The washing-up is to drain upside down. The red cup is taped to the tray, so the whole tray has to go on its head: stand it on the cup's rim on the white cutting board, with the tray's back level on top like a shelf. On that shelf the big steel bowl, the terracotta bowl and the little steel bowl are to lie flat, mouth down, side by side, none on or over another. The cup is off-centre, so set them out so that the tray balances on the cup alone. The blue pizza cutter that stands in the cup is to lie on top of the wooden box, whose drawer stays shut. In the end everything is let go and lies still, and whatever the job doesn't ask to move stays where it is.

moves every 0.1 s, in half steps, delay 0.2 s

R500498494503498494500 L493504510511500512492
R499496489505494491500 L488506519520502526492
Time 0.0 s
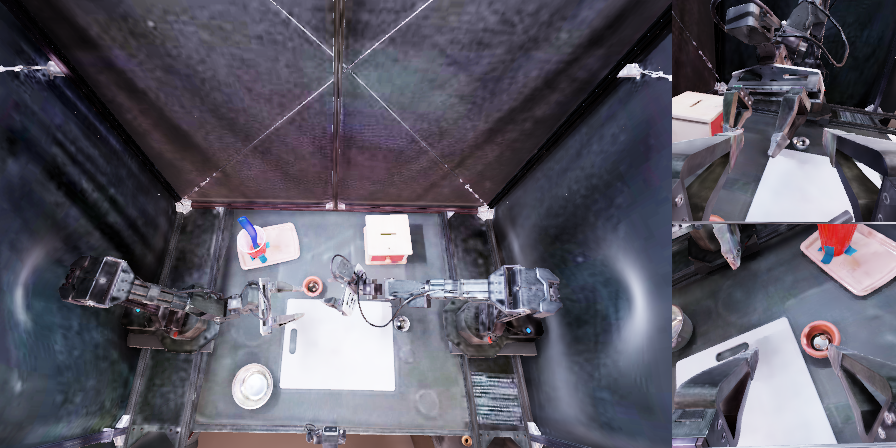C565 R493743312423562515532517593064 L484725296599502512487514598064

R496490483507492490500 L483504531524502533495
R490482481507492490500 L483498533526500531500
R489480482507492490500 L485494535526502531500
R489480482508490491500 L485492532524504530500
R490480481508490491500 L481490539526504531500
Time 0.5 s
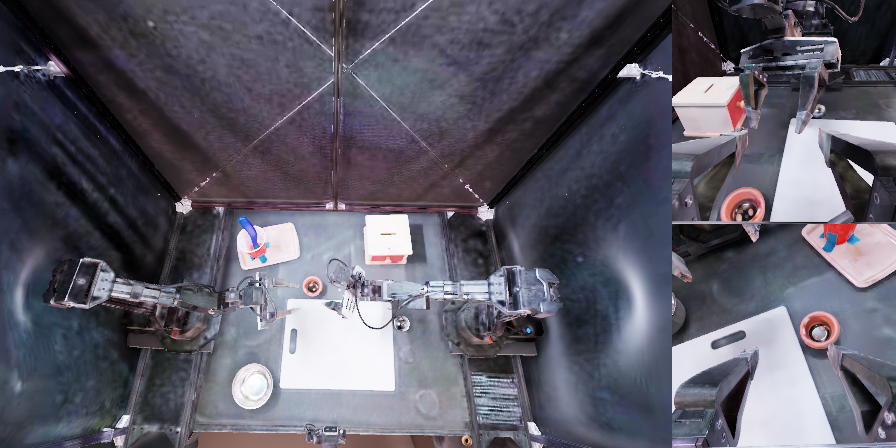C565 R494744309430569514529510595064 L480730300596524512489492599057

R490482481507490490500 L481490539526504531500
R492482482508492488500 L478486542524504533500
R491482484508492491500 L477486544523506531500
R490480481508490491500 L474484547523508531500
R490480481508490491500 L473482548521508530500
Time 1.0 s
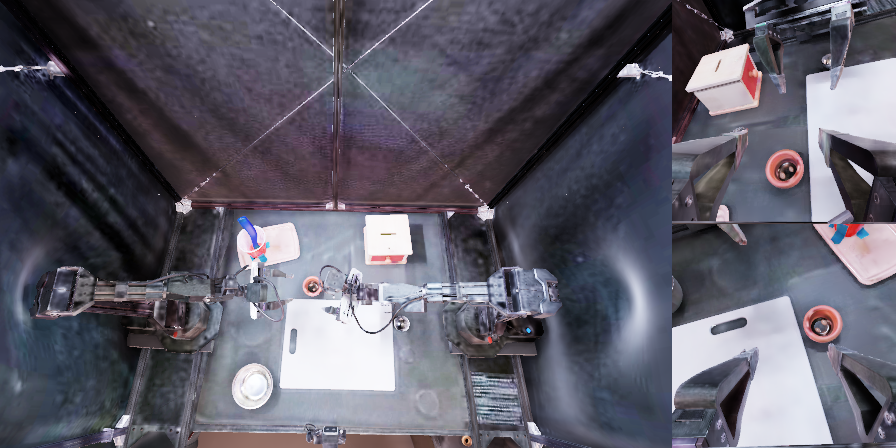C565 R494743305436576514524502597064 L474733308587548515500470595057

R490480481509490490500 L470482551519508530500
R492482482509492490500 L469482553519510530500
R492482482509490490500 L466482556520510531500
R492480482509490490500 L463480556519510530500
R492482479509490490500 L464480559520512531500
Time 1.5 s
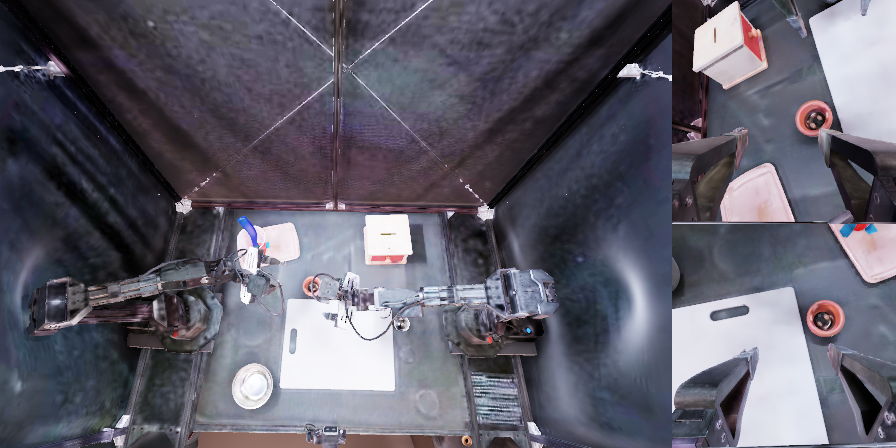C565 R494743301443581515518494598064 L466735318572567518520456587057

R492482479509490490500 L461482562519512533500
R492480479511490491500 L457482563519514533500
R493480481511492491500 L455480565517514532500
R493480481511492491500 L454480566516514533500
R493480481509492490500 L451480566516514533500
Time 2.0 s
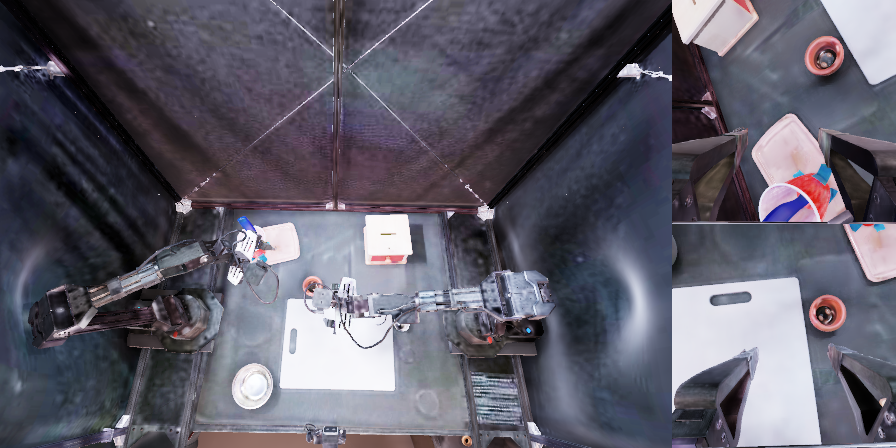C565 R494742297451585518511486598064 L454735331554582521544451576057

R495480479509490490500 L451478566517516532500
R495480479509490490500 L449478569517516532500
R494482486507494495500 L469480547510508519500
R494482486507494495500 L469482547510508519500
R494480486508492494500 L462480554513514525500
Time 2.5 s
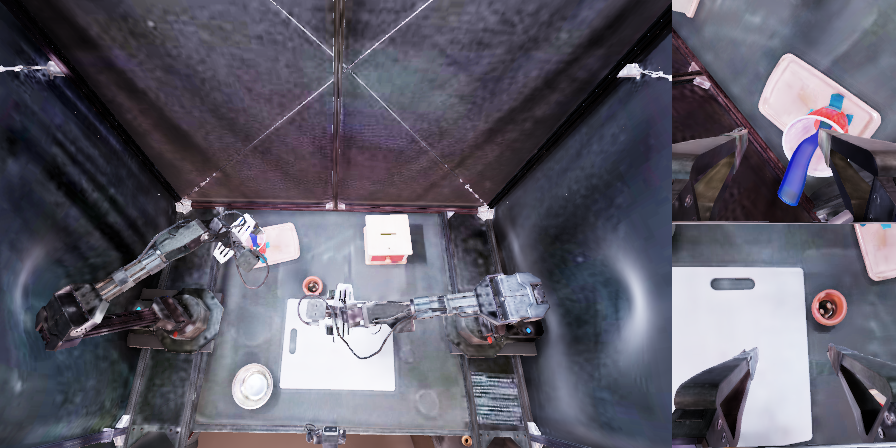C565 R494741293459589521503478598064 L441735344534590526565458564057

R494482486505494497500 L468482544511508518500
R492482485507494495500 L466482547510508519500
R493480483508492494500 L462482554513514525500
R495480479510490492500 L454488563513516530500
R495480479510492492500 L458494559511516529500
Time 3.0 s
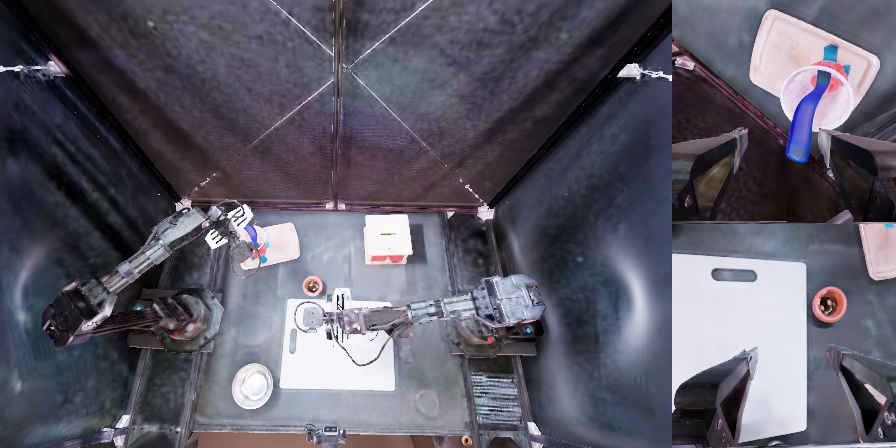C565 R495741291464590524498473596064 L432734354520594530579467552057

R495480485507494495500 L470494543508512521500
R494480486505494497500 L485504529506506511500
R494482489505496497500 L495512520504502504500
R494484489505496497500 L501516517
R494482489504496498500 L499520510501500501500
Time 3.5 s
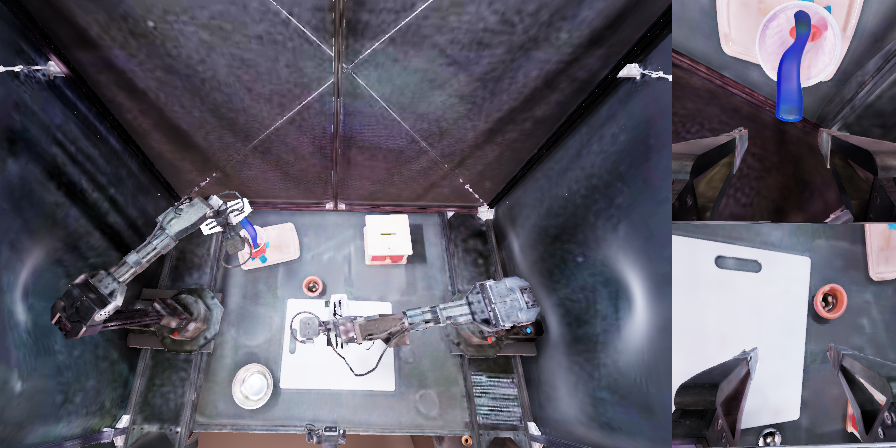C565 R495740288469591528492469595064 L426735363508594534588478542057

R492482490 L499518507
R494482492501496501500 L497514506501500501500
R494482492503496500500 L499514504
R493484493 L500514506501500501500
R492484490501496501500 L500514506
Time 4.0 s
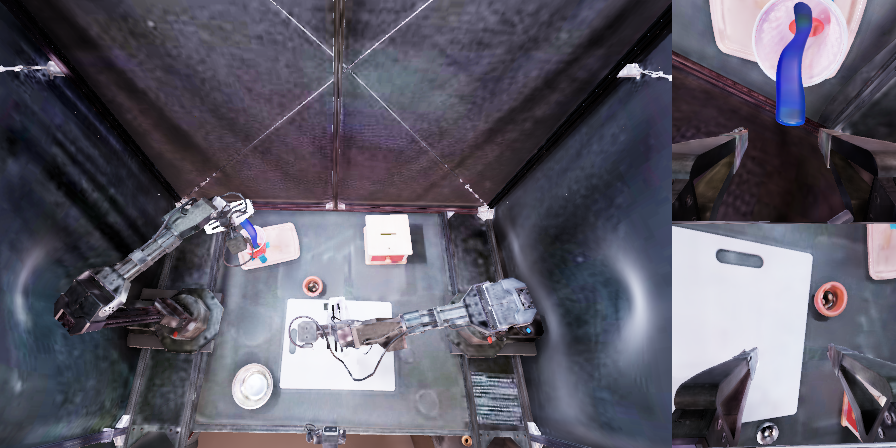C565 R495740287472591529489467594064 L425740364507594535589479541057

R493484493 L500508503
R493482493
R493484496
R494484495
R494484495 L500496500
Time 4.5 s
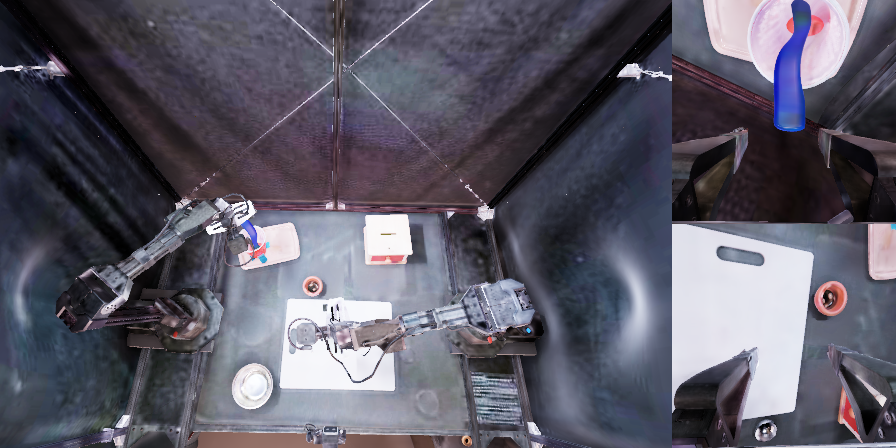C565 R495740286473592530488466593064 L425742365506594535589479540057

R494484495 L500496500
R494486497
R496488499
R499492499
R500494500
R500496500
hold
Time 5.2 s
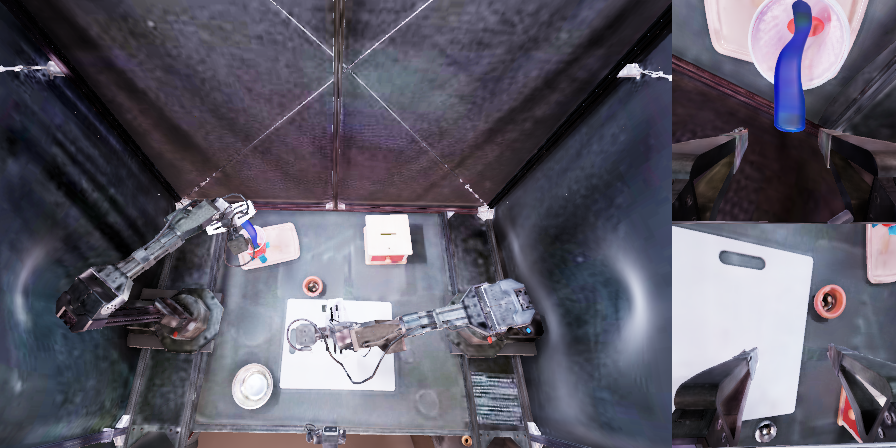C565 R494738286471591529488466593064 L425742365506594535589479541057

hold
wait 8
L501516501
L503532505
L503542503499500501500
L501544501
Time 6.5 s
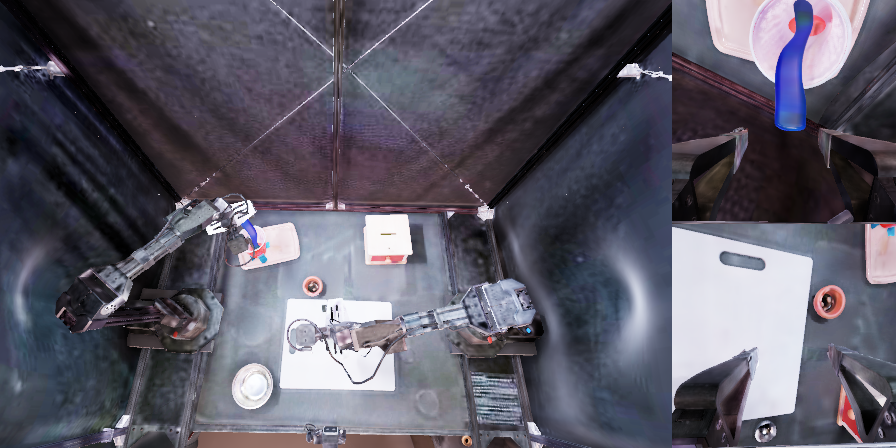C565 R494738286471591529488466593064 L426743366507593536589478541057

L500538500
L499526499
L499524499
L499524499
L499528499
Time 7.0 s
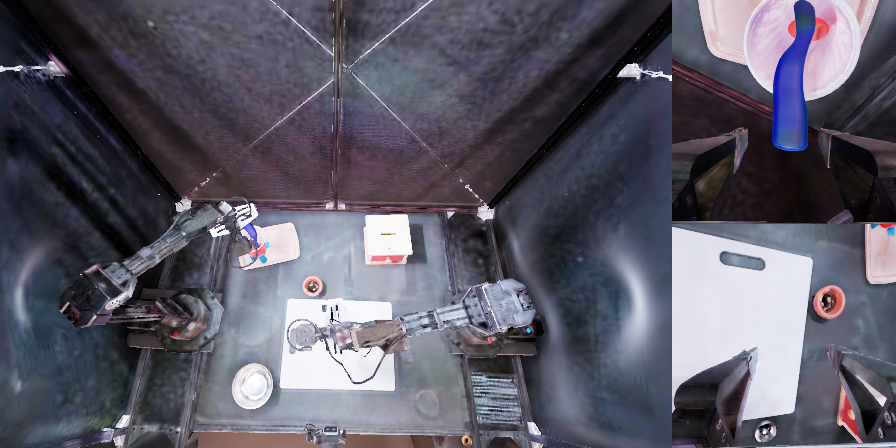C565 R494738286471591529488466593064 L426748366507593535589478541057

L499526499497500503500
L499526499
L497522497
L498516496
L498512496
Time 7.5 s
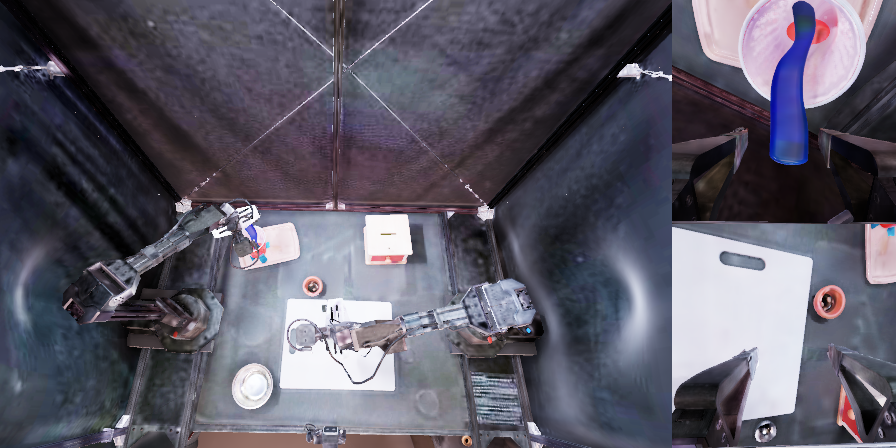C565 R494738286471591529488466593064 L427752367506593535589479541057

L498510496
L498510496
L498510496
L500508497
L500504497
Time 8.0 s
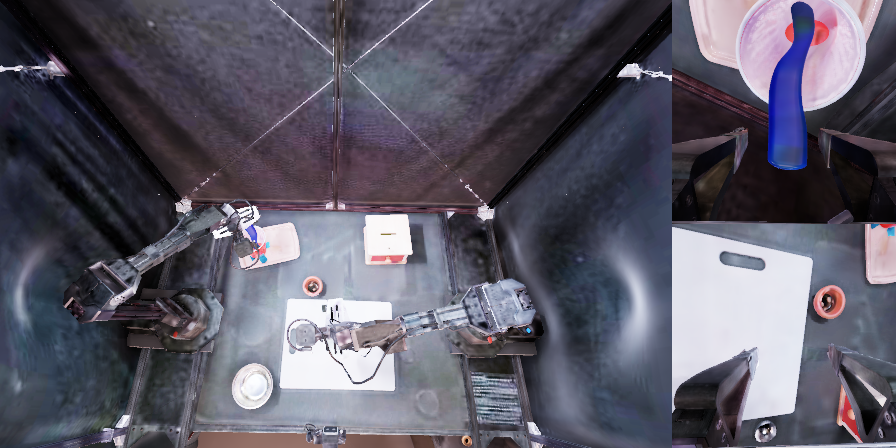C565 R494738286471591529488466593064 L426753366506594535589480541057

hold
hold
hold
hold
L500500500500500500460
L500500500500500500460
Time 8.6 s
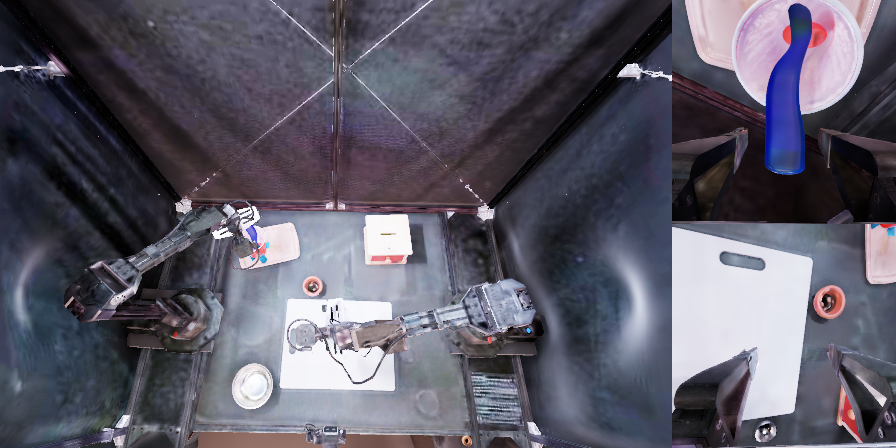C565 R494738286471591529488466593064 L426753366505594534589480541057

L500500500500500500460
L500500500500500500469
L500500500500500500469
L499500501500500500469
R501500501 L497470503
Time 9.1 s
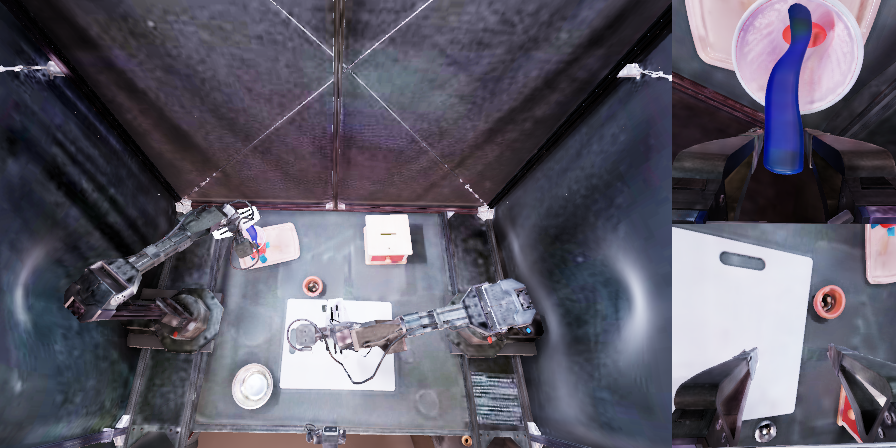C565 R494738286471591529488466593064 L426753366505594534589480541032

R501498501501500499500 L496440504
R501496499 L498416509
R501496499 L496406513
R500494497501498499500 L496404513
R499494499 L496428510
R499492499 L500428508
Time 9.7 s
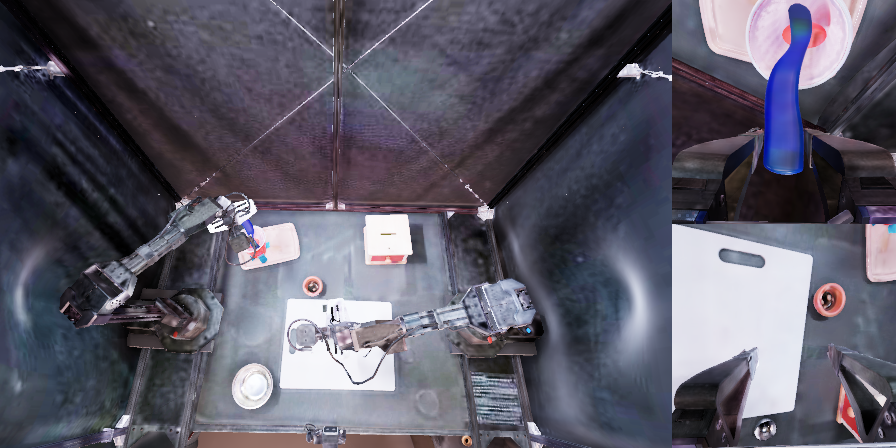C565 R495738286472591530487466593064 L425740367504594533589482541032

R499494499 L502418510503498497490
R497492497 L502404513503498494490
R497492497 L502428510504498496490
R498492496501500499500 L526450501501486487490
R499490499 L551460497500474479490
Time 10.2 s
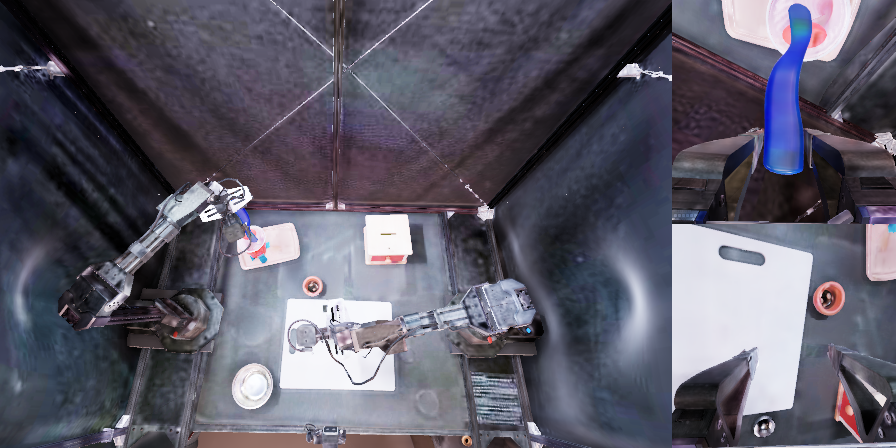C565 R496738285473591530487466593064 L425725368505594533588481543032

R499490499 L576474493497468473490
R499494499503498500500 L587486490496468472490
R497496497 L562492494498482482490
R497492497 L565494494498484482490
R499492499 L575496495496476478490
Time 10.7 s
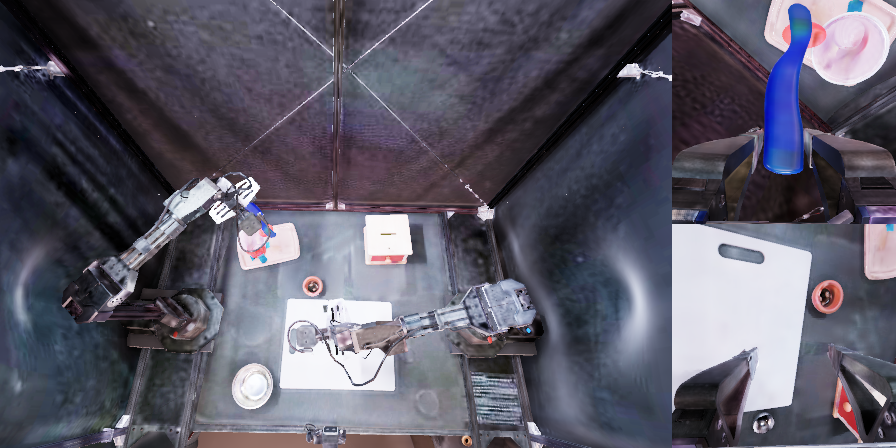C565 R496737285474591531486465592064 L438722366512594532572469562032

R499494499 L568496494499482480490
R499492499501500499500 L572498492499482480490
R500492497 L579500493497476476490
R497492497 L569498495499482480490
R497494497 L572498492499482480490
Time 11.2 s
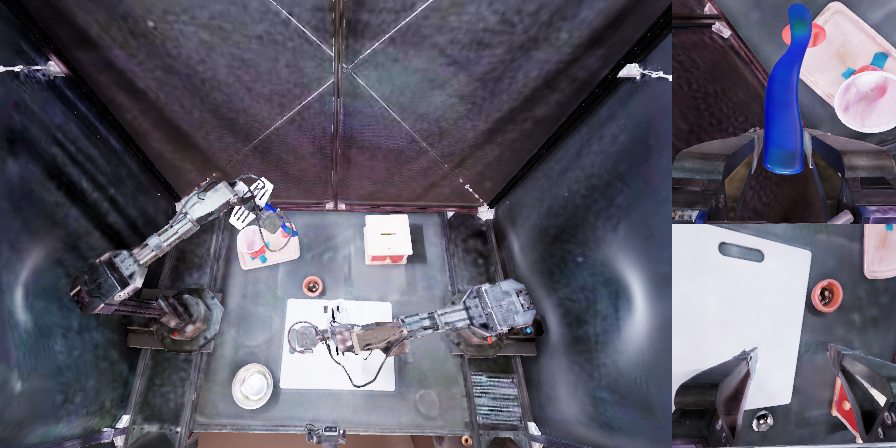C565 R497736285475591532486464592064 L453724365518593532554463576032

R497494497 L580498491497476476490
R499494499501498499500 L570496493497480479490
R499494499 L573498490497482479490
R498494496 L580498491497478476490
R497494497 L572496492500482479490
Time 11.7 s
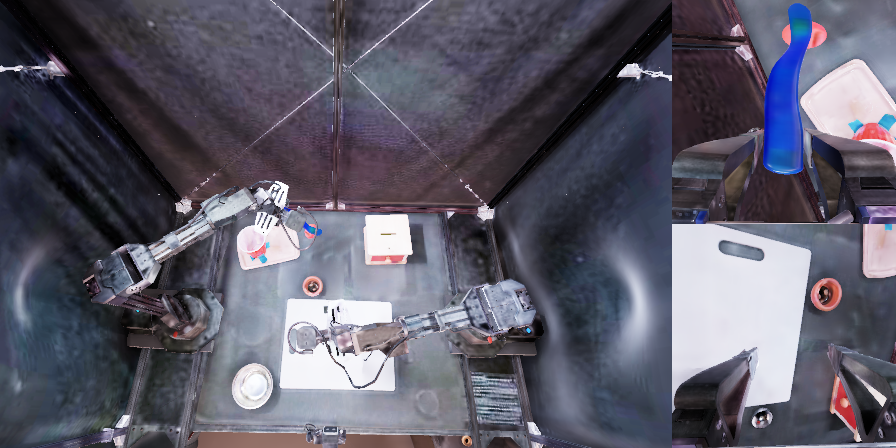C565 R497735285475592532485464592064 L468727363525591532534460585032

R497494497 L574494489499480477490
R499494499501500499500 L580496491497476476490
R499494499 L570496493497482479490
R498496496 L573496490499482477490
R497496497 L580496491499476475490
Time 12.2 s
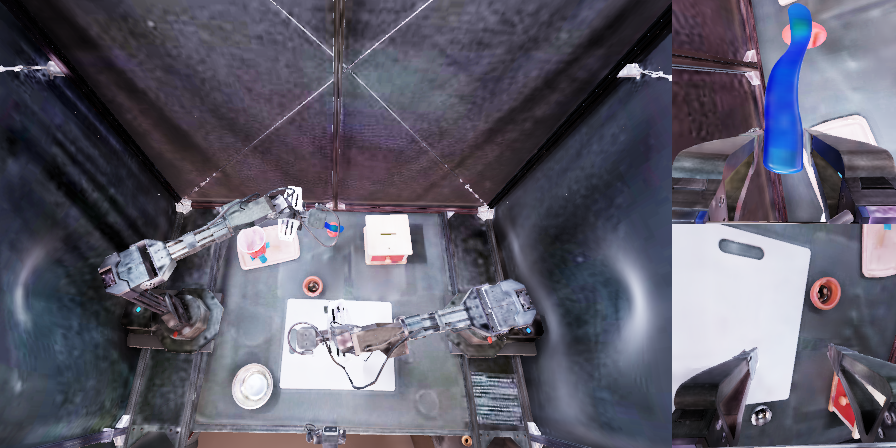C565 R497734285476592532485464592064 L484730360531589534512461591032

R497496497503498500500 L572490492499482477490
R499496499 L576490487500484476490
L580492491497478473490
R499496499 L569492492499482477490
R499496499501500499500 L572492489500482476490
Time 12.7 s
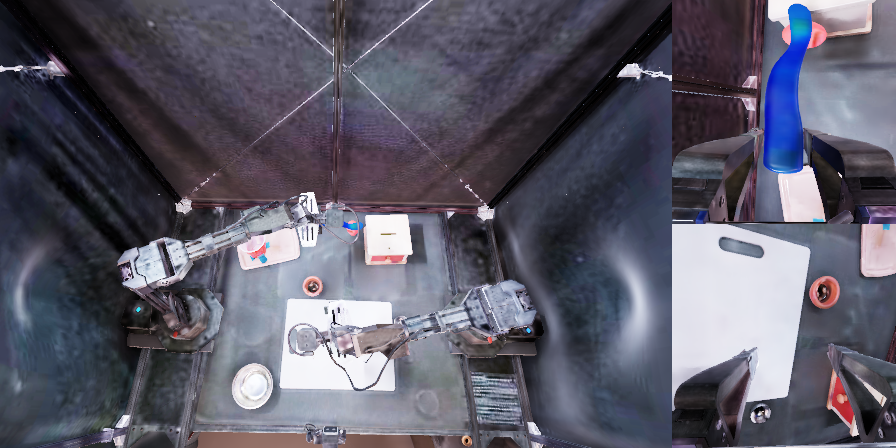C565 R498734284476591533484463591064 L499733359538585537488465593032

R499494499 L580492489498478472490
R499494499 L569488489500484476490
R499496499501498499500 L573486488499484475490
R500494497 L579490490496478472490
R497496497 L567486491499484477490
